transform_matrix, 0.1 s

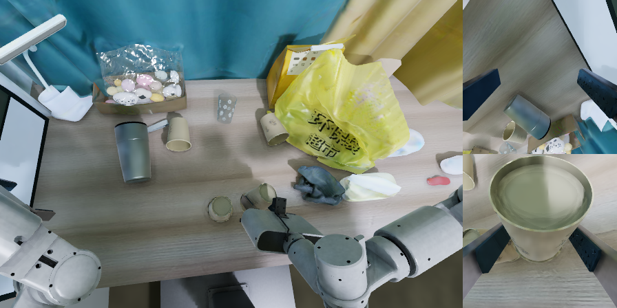R 375 -62 74, 55 16 -82, -19 -93 -31, 66. L 412 429 178, 2 1 -100, 64 77 2, 94. Camera 312 75 704, 30 -12 -94, -10 -99 10
right matrix: 0.813 -0.191 0.551 0.375 -0.326 -0.932 0.159 -0.062 0.483 -0.308 -0.820 0.074; gripper: 0.066
left matrix: -0.767 0.641 0.024 0.412 0.641 0.767 0.005 0.429 -0.016 0.020 -1.000 0.178; gripper: 0.094

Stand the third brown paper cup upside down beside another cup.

right matrix: 0.789 -0.083 0.609 0.370 -0.200 -0.972 0.126 -0.063 0.581 -0.221 -0.783 0.066; gripper: 0.063
left matrix: -0.767 0.641 0.025 0.413 0.641 0.767 0.005 0.428 -0.016 0.020 -1.000 0.180
